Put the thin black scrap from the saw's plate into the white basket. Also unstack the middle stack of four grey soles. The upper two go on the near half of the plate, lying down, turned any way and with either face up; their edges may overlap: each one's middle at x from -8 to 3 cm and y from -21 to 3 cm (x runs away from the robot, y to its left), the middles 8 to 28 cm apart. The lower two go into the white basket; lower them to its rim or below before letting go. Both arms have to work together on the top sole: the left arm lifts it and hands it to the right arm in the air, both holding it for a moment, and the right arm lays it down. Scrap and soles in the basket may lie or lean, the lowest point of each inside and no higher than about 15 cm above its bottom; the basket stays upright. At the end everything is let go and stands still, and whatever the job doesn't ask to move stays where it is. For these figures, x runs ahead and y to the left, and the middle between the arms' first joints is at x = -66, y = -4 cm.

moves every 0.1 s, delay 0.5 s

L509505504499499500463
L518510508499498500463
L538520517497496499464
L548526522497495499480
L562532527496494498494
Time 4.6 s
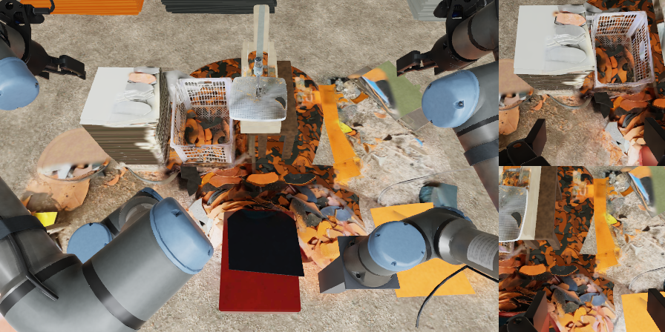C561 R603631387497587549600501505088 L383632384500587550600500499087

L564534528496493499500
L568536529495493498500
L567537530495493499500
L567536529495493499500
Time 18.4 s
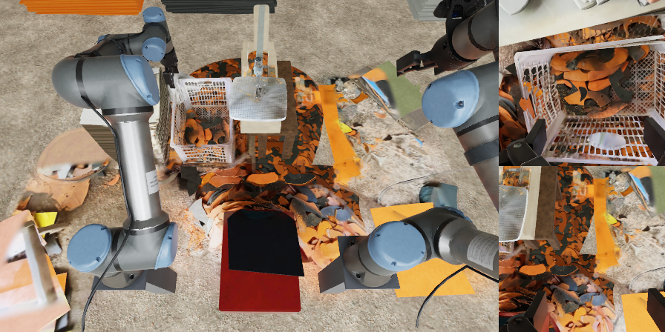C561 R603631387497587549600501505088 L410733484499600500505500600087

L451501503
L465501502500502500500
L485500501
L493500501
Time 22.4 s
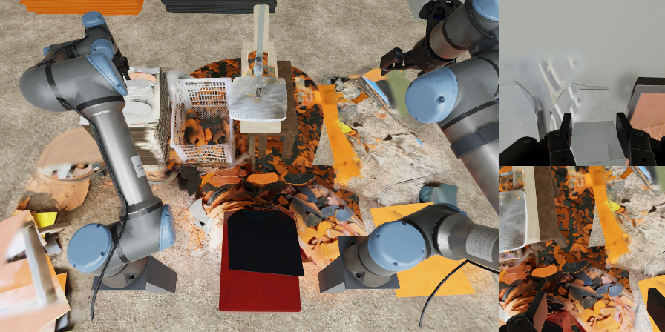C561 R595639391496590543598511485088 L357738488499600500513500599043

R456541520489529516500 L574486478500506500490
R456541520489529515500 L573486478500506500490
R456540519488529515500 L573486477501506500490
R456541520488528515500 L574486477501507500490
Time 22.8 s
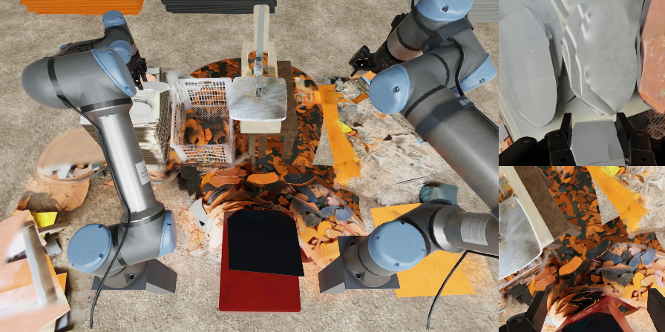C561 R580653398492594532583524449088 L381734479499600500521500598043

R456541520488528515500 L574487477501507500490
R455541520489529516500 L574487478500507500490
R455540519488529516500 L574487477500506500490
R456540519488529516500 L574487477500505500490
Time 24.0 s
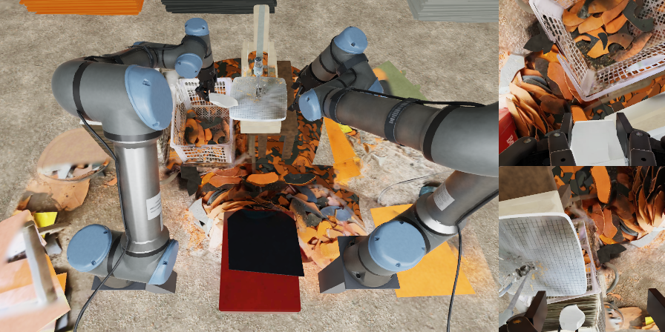C561 R532695421460590519478510403088 L459723452499600501540500591043

R458511517
R469508513
R486503506
R493502503
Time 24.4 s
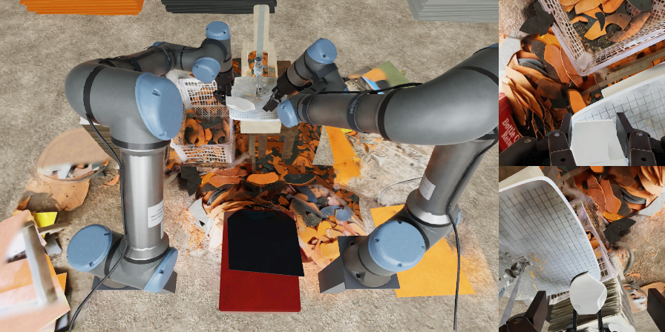C561 R512706430455587520461501408088 L475723447499600501541499591043

hold
hold
R496510503
R491519506
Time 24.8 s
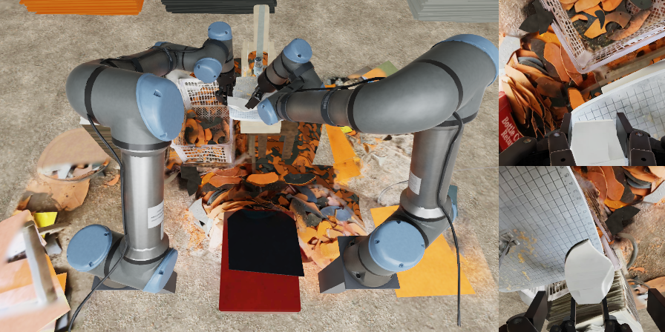C561 R499709436455587520460500408088 L475723447499600501541499591043

R485529508
R483531509
R485528507
R488523506
R493511503
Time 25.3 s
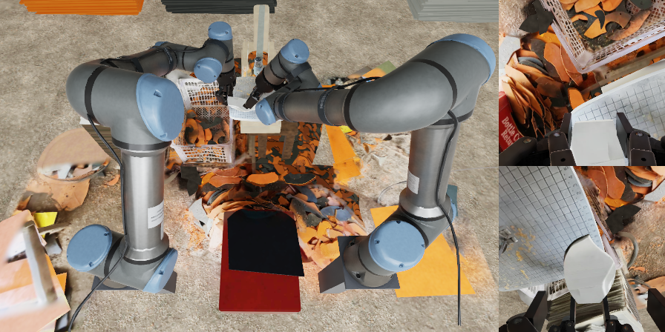C561 R497712437455587520460501408088 L475723447499600501541500591043

R496505502
hold
hold
hold
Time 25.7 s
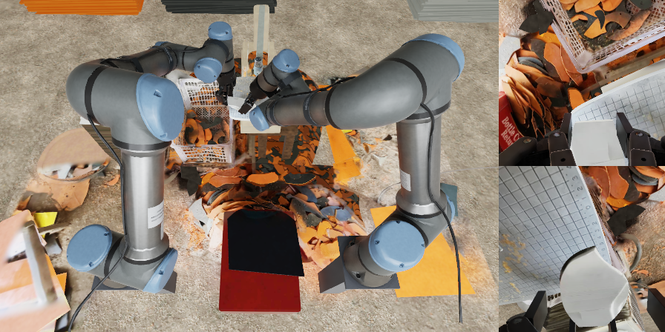C561 R491722440455587520460500408088 L475723447499600501541500591043

R500500500500501500460
R500500500500501500460
R500500500500500500460
R501500500500500500460
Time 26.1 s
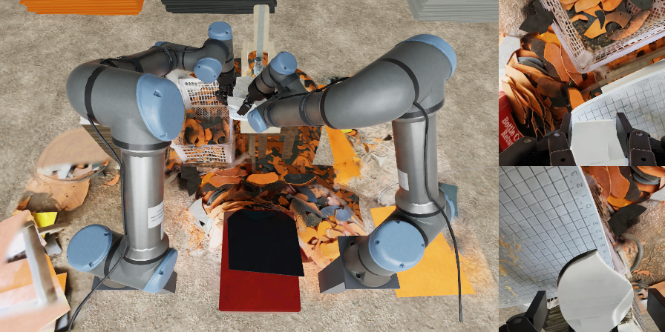C561 R490724441455587520460501408088 L475723447499600501541500591043

R501500500500500500460
R501500500500500500460
R501500500500500500460
hold
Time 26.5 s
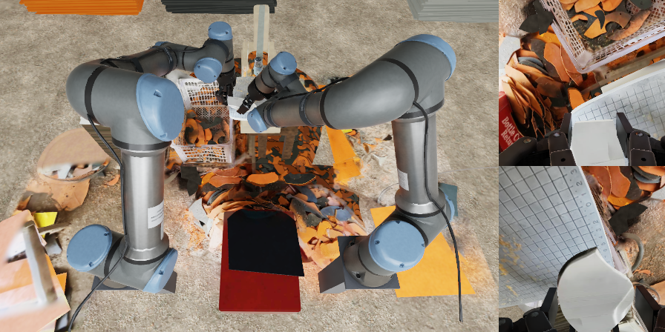C561 R490724441455587521459501409066 L475723447499600501541499591043

hold
hold
hold
hold
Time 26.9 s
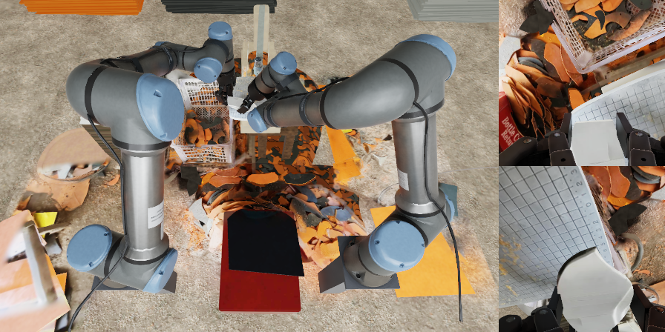C561 R490724441455587520460501408061 L475723447499600501541500591043

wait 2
L500500500500501500540
L500500500500501500540
L500500500500501500540
L500500500500500500537
L489499504500500500525
L479497509500500500513
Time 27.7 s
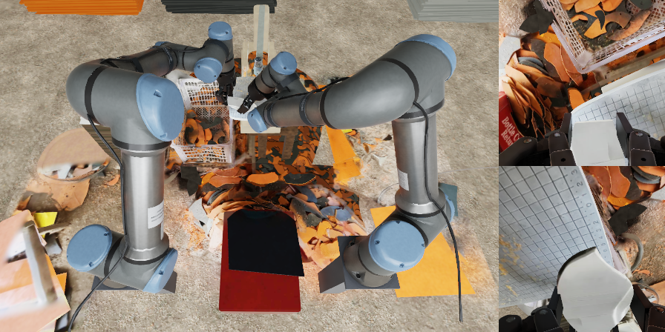C561 R490724441455587520460501408061 L475723447499600501541500591043

R510501502500498500490 L458497517500499501500
R521503504500495500490 L445498521
R543506509500490500490 L430501525499497500500
R557508512500486500490 L425504525499496500500
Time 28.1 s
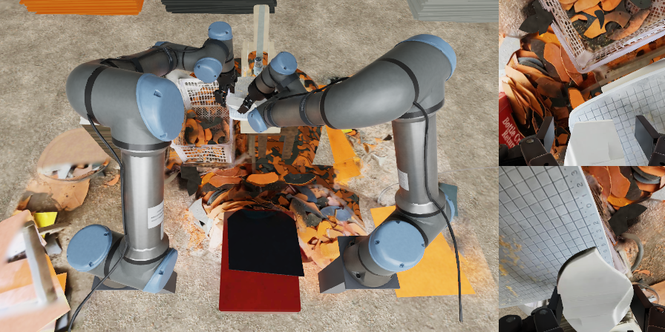C561 R490724441455587520460501409061 L475723447499600501541499591081

R566509514500484500490 L422509524499494500500
R563509513500484500490 L422512523500494500500
R546514510500490500490 L422513524500494500500
R530519507500494500490 L422513524500494500500
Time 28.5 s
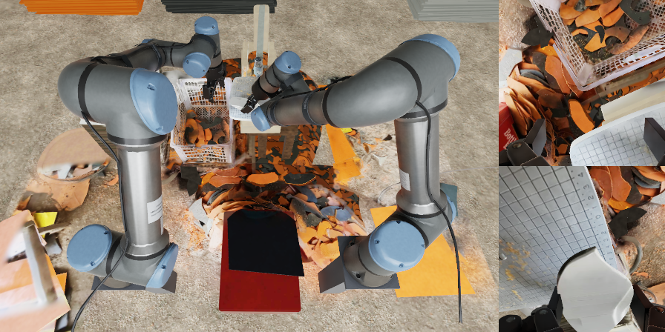C561 R495725442454587519463501407061 L461722453498600501540500591088

R513522503 L422513524499494500500
R508521501 L421513523499494500500
R503516500 L422513523499495500500
R502512499 L423513523500495500500
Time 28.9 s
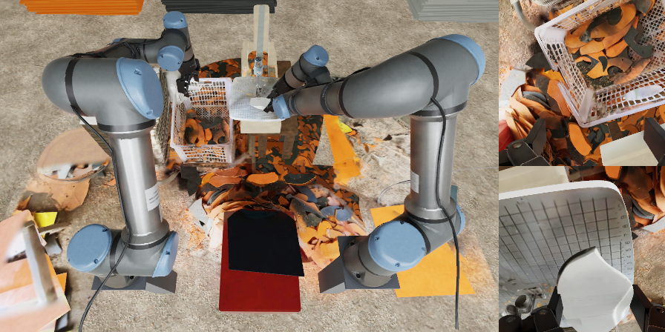C561 R517728445452587510481501402061 L434724463499600501534500594088

R500507499 L422513523500494500500
R500504499 L422513523500494500500
R499502500 L428513521499494500500
L434513519499495500500
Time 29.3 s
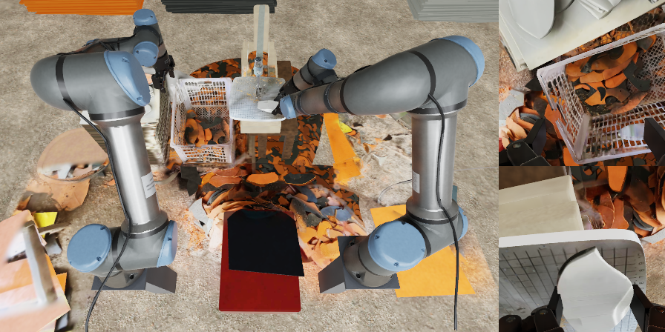C561 R523734447451587509484501401061 L406727472499600500527500596088

L452510514499496500500
L464508509
L483505503
L491505500
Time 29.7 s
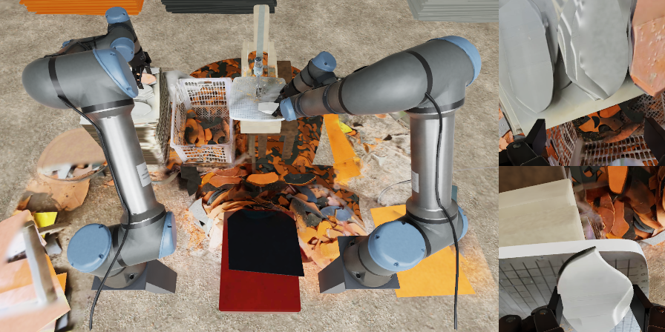C561 R523736447451587508484501401061 L379731482499600501520499598088

L499504499
L499503499
L499503499
L499503499
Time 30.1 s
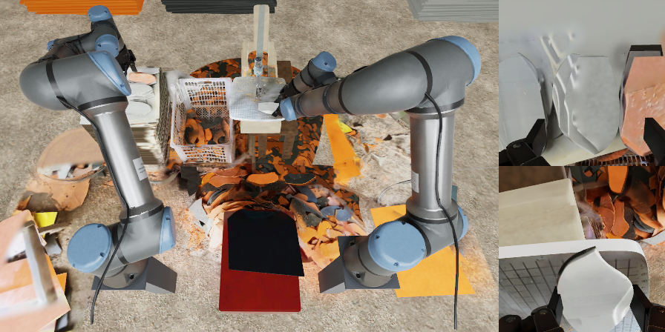C561 R523736447451587509484501401061 L363733487499600501516500599088

L499502499
hold
hold
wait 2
R500502500500500500526 L493506502500501499469
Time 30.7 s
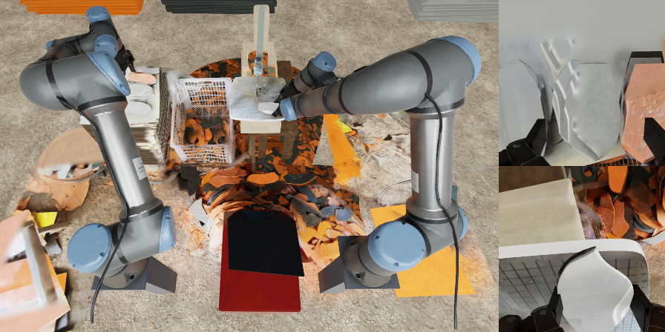C561 R523736447451587509484501401061 L362734487499600500516500599088

R500502500500500500526 L485511503500502499469
R500502500500500500526 L475520506500504500471
R500501500499500500521 L470524506500505500486
R504494499500500500507 L476527506500504500500
R509486498 L486526503
R520472497 L497520502
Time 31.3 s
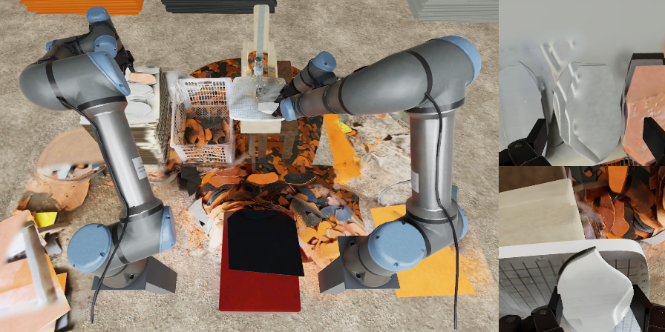C561 R523736447451587509484501401061 L361734487499600500516500599086

R528464495 L499514501
R535463492 L500509500
R536466490 L501507500
R530477491 L501505500
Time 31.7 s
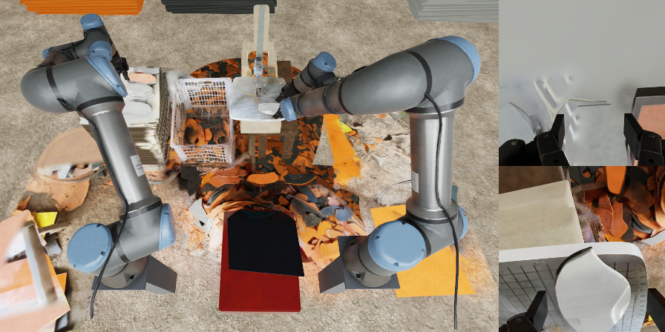C561 R524736446451587508484500401087 L351743489499600500521501598057

R521482494 L501503500
R510492498
R504495499
hold
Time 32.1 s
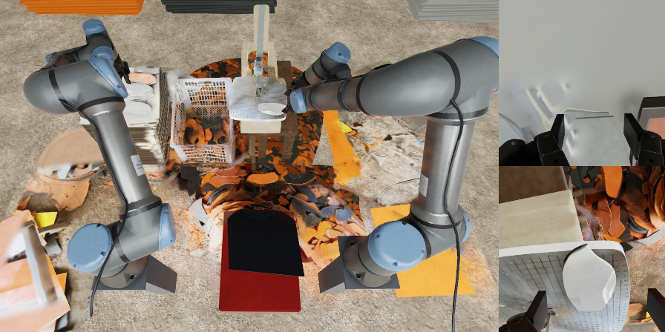C561 R534725444451587508484501401087 L351748490499600500521500598057

hold
hold
L500500500500501500460
L500500500500501500460
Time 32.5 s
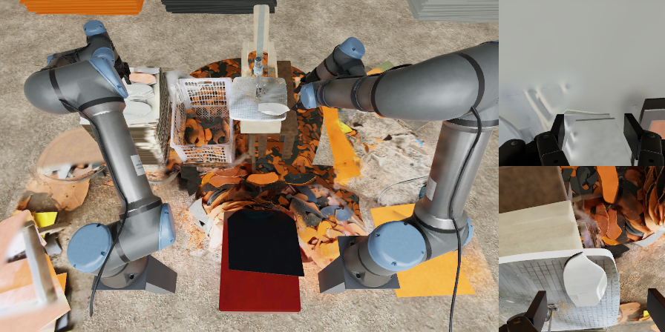C561 R541720442451587508484501401087 L351749490499600500521500598057

L500500500500501500460
L500500500500500500460
L500500500500500500460
L500500500500500500460
hold
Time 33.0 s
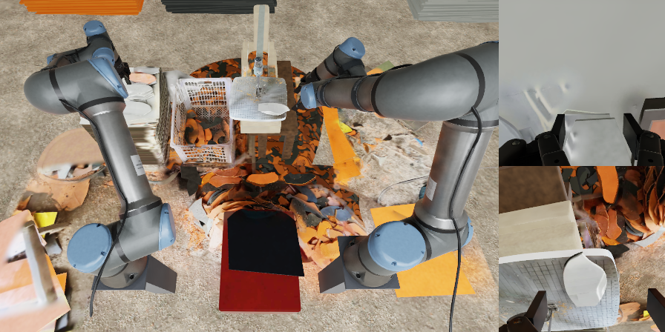C561 R541719442451587508484501401087 L351749490499600500521500598055

hold
L500489499
L500479499
L510468495
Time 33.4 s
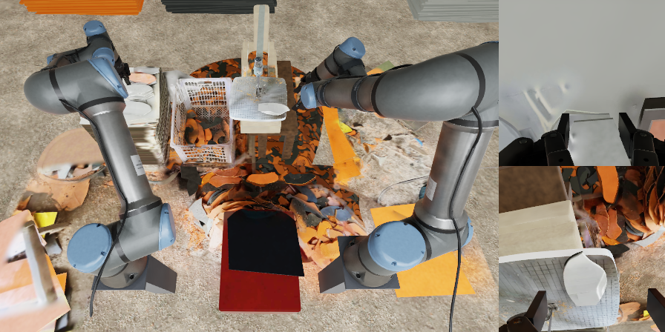C561 R541719442451587509484501401087 L351749490499600500522500598047

L519464493
L544471486
L561481482
L575489478
L575488479
L576489478
L576488479
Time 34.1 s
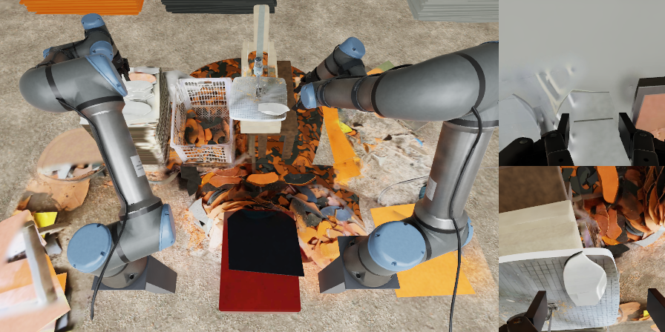C561 R541719442451587509484501401087 L355740487499600500522501598047

L576489478
L575488478
L575489478
L575489478
